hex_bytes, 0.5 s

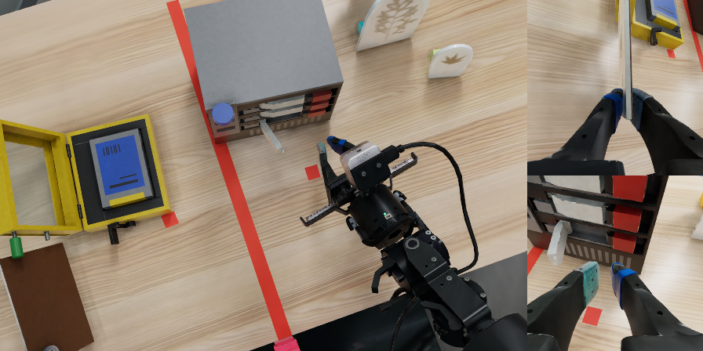R 83 735 208, -47 34 81, 86 0 50, 8. L -261 727 -58, 4 52 85, 87 -43 23, 4. Camera 817, 0 98 22, 100 0 0

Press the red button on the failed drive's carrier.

88765177E84969C7D0B727F98027FF7FC7F4809FFF
